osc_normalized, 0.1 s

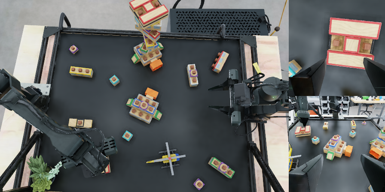R 2 -235 201, 1 94 -33, 100 -1 0, 57. L -210 174 79, -14 -10 -99, -34 94 -5, 57. Camera -223 -13 959, 28 2 -96, 5 -100 0

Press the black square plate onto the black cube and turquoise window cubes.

[0.000, 0.000, 0.000, 0.000, 0.000, 0.000, -0.45, -0.030, 0.011, -0.045, 0.024, -0.023, -0.043, -0.45]
